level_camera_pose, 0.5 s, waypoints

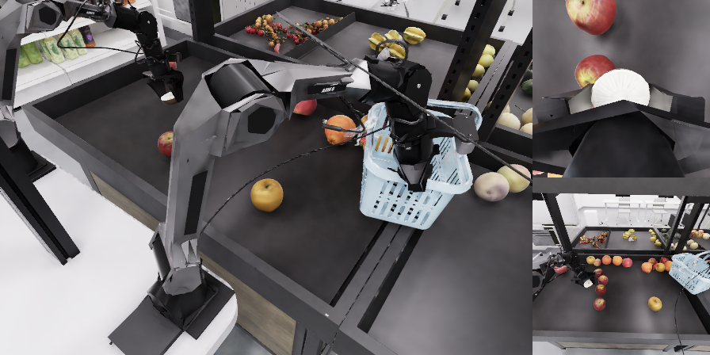R 281 456 445, 38 92 -6, 26 -4 97, 15. L -298 568 929, 19 97 -13, -83 23 51, 67. Camera 700, 0 70 71, 100 0 0
R570614361538592494526496597015 L425642482519597487417523551067

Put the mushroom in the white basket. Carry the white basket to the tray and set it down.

R560612379541591507502492600000 L428635482525596484409528529026
